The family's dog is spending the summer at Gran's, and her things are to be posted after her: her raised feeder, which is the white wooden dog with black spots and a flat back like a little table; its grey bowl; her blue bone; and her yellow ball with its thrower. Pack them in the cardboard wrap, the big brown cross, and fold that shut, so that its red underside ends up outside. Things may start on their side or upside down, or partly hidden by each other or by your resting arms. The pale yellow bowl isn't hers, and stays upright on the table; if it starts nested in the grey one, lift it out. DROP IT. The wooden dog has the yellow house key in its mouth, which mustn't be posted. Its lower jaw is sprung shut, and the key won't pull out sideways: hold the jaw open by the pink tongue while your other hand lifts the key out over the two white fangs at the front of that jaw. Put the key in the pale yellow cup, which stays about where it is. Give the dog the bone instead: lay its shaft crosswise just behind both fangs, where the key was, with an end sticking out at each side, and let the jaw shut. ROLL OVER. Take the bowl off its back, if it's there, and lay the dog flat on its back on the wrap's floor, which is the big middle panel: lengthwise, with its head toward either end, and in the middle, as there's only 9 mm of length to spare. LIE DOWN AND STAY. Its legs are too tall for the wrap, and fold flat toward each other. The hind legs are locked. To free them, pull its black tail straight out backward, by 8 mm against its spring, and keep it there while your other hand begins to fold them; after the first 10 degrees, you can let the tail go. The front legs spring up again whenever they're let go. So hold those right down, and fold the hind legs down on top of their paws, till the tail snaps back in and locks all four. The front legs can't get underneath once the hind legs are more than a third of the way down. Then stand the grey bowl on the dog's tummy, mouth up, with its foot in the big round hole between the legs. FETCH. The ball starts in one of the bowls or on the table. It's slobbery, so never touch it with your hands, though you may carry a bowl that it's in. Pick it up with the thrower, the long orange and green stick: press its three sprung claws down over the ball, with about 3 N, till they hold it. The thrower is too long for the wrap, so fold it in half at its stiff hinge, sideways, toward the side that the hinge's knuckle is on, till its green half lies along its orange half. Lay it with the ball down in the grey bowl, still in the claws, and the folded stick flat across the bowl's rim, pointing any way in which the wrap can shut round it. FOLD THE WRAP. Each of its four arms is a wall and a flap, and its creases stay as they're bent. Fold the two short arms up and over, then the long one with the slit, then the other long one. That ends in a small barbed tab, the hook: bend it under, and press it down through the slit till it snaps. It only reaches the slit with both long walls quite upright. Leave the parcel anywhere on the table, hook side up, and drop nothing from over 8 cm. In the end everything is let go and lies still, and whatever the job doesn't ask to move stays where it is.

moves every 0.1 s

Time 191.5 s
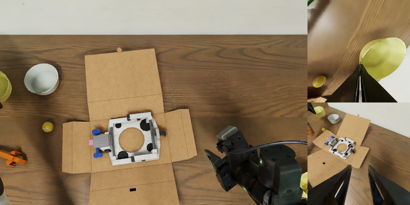C569 R538651278455569557580503559038 L374687325488597522450475583003

L497511497499499499500
L498509497
L498506497
L497504497
L497504498
L497504498
L497504498
L497503498
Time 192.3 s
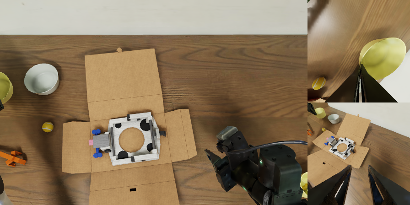C569 R538651278455569557580503559038 L374689325489597521450476583003

L497503498
L498503497
L498503498
L498502498
L498501498
L498502498
L498502498
L498502498
L498502498
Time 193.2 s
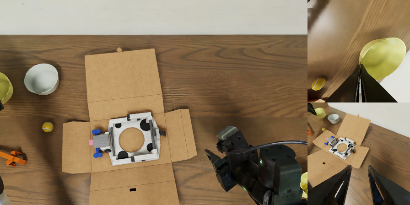C569 R538651278455569557580503559038 L373689325489597521450476583003

L499501498
L499501498
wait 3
L500506500499500499500
L501511499498500498500
L501513499497500498500
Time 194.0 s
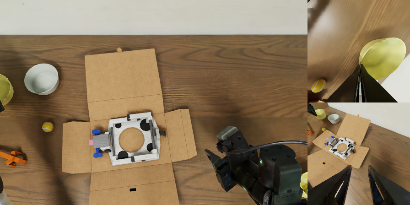C569 R538651278455569557580503559038 L373692324490598519449478583003

L501513499498500498500
L501510500498500498500
L501508500
L501507500
L501507500499501499500
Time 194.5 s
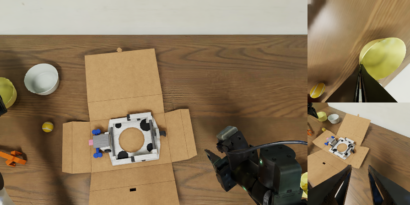C569 R538651278455569557581503559038 L374696323491598517449481584003

L501508500498501499500
L501508499
L501506500
hold
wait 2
L500500501500500499519
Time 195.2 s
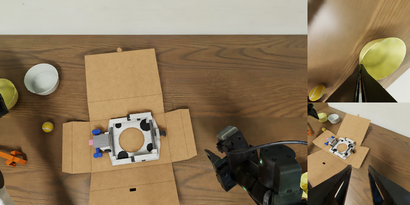C569 R538651278455569557581503559038 L374698323492598515449483584007

L500500501500500499519
L500500501500500500512
L500498501
L500497501
L500497501
L500497501
L500497501
L500498501
L500498501
L500497501
L500498501
L500497501
L500497501
L500498501
L500497501
L500498501
L500498501
L500498501
L499485502503500501500
L498472504505500503500
L501459506507501504500
L503446508509503505500
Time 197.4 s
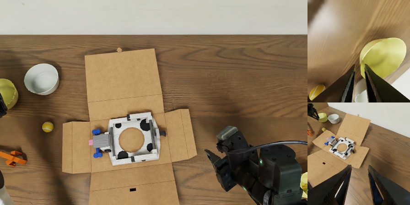C569 R538651278455569557581503559038 L374697323492598516449482584022

L518438516508507504500
L533437523505511503500
L542450527504512502500
L547464529504512502500
L540476523503510501500
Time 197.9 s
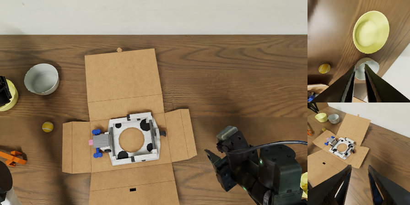C569 R538651278455569557581503559038 L385683328493598518458481589022

L537484519502509500500
L535491519501508500500
L534497517500507499500
L527501514499506499500
L519508509499504499500
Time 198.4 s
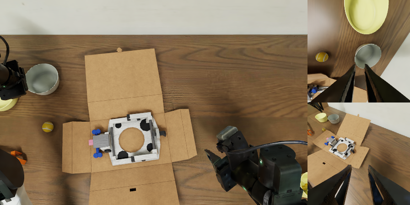C569 R538651278455569557581503559038 L400680335495598518469481593022

L513511507500503500500
L511513505500503499500
L510516503498502499500
L510515502498502499500
L511515503498503499500
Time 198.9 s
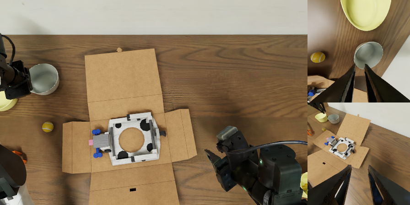C569 R538651278455569557581503559038 L401683336495598518470481594022

L511516502498503499500
L511516501498503499500
L511516501498503499500
L510513500498503499500
L509510500498502499500
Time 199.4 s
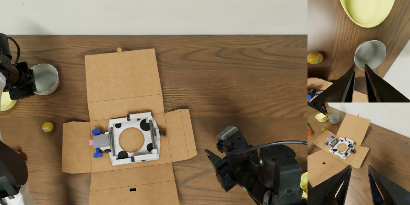C569 R538651278455569557581503559038 L403686337496598518471481594022

L508509500
L507508500
L507508500
L508507501
L507507501
L507507501
L507506501
L507505501
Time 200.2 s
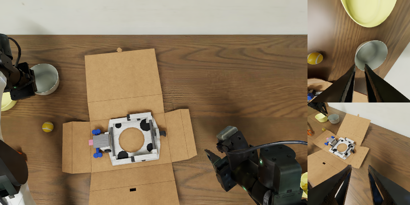C569 R538651278455569557581503559038 L403687337496598517471482594022

L507505501
L507505501
L506505500
L504504500
L502503499
L501502499
L501502499
L501502500
L501502500
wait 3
L502510500
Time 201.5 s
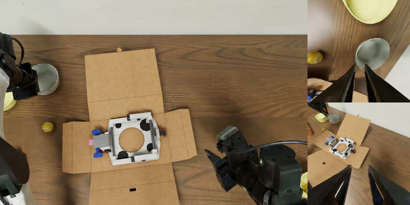C569 R538651278455569557581503559038 L405688337496598517472483595022

L503517500
L504520498
L504517498
L503513499
L502511498
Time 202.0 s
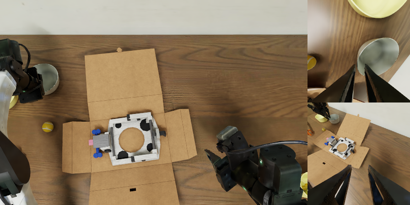C569 R538651278455569557581503559038 L406695337496598517473483595022

L501509499
L501509499
L500509500
L500509499
L501507499
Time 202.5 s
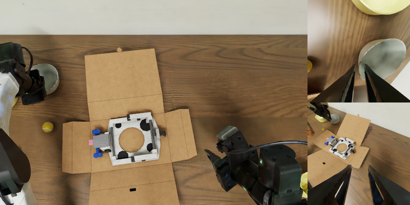C569 R538651278455569557581503559038 L406699337496598517473483595022

L500504499
L500501499
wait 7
L500499500501500500494
L500499500501500500494
L500498500500500500489
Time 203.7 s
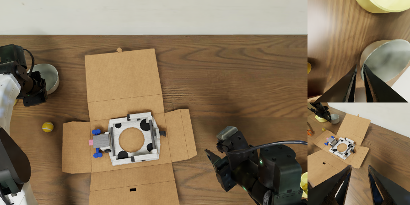C569 R538651278455569557581503559038 L406701337497599516473484595014

L500496501501500500491
L500495502501500500493
L500495501501500500495
L500495501
L500495501
L500495501
L500495501501500500504
L500495501
L500495501
L500496501
L500496501
L499496501
L499496501
L499496501
L499496501
L499496501
L499496501
L500496501
L500496501
L500482501
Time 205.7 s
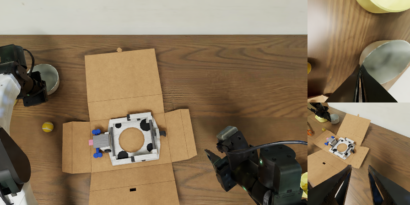C569 R538651278455569557581503559038 L406701336497599516473484595004

L500467501
L503453500502502500500
L506443502505505501500
L517448495506509502500
L526456491506513502500
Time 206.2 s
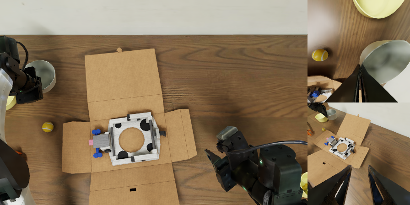C569 R538651278455569557581503559038 L409687333497599515476485596004

L532468484503515501500
L534481478501515500500
L534489474499514500500
L533490476500513500500
L534488478502513501500
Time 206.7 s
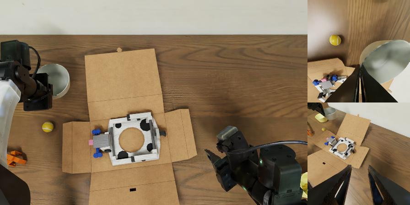C569 R538651278455569557581503559038 L424680323500599515492485599004

L535489477502513501500
L533490477501512500500
L533492478501511500500
L534494477501511500500
L533495477501511500500
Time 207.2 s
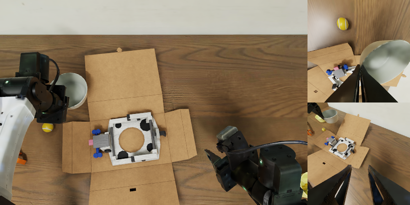C569 R538651278455569557581503559038 L439677313502599515506485599004

L534496477502511500500
L534497477502511500500
L533498477501510500500
L533498477501510500500
L533500476501509500500
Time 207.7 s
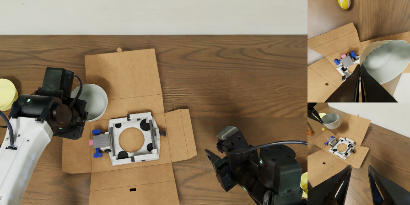C569 R538651278455569557581503559038 L454676302505599516521484596004

L532500476501508500500
L532501476500508500500
L532503477500509500500
L531504477500509500500
L530506478501509500500
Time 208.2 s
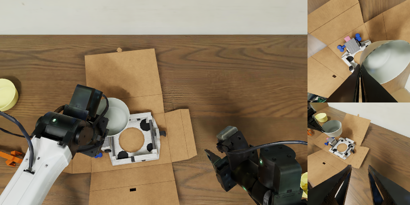C569 R538651278455569557581503559038 L469677291508599514535484592004

L527506480501509500500
L522506482501508501500
L517505486500507501500
L511504490500505501500
L506507495501503501500
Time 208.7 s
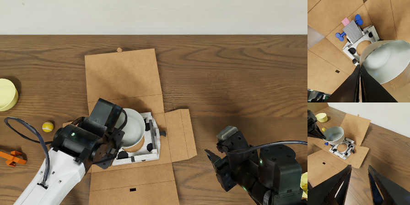C569 R538651278455569557581503559038 L478678285509599513545484588004

L504510497
L502511497501502501500
L501511497
L500510497
L501510497
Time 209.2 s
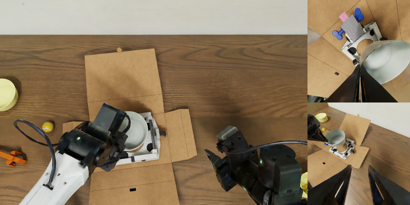C569 R538651278455569557581503559038 L480682284510599514547483587004

L501510498500502501500
L500507498
L500505499
L500504499
L500504499
L499504499
L499504499
L499504499
L499504500
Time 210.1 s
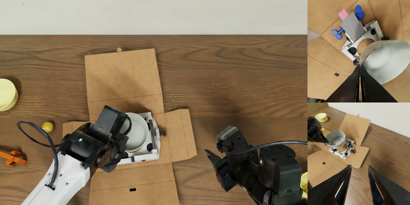C569 R538651278455569557581503559038 L480684283510598514547483586004

L499504500
L499503500
L499503499
L499503499
L499503499
L500502500
L500502500
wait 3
L499502500
L499502500
L499502500
hold
hold
L499511500
L499520501498500501500
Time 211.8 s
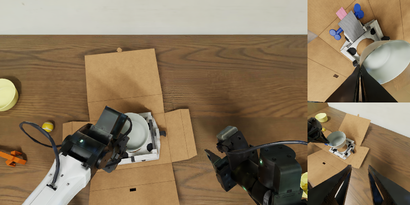C569 R538651278455569557581503559038 L480685283511598515548482586004

L498526499497500502500
L498527499497500502500
L497521499
L498516499
L498514499
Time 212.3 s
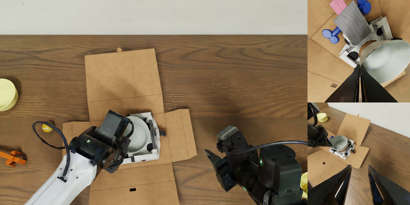C569 R538651278455569557581503559038 L480694283510599513548483586004

L498513499
L498512499
L498511499
L498511500
L498511499
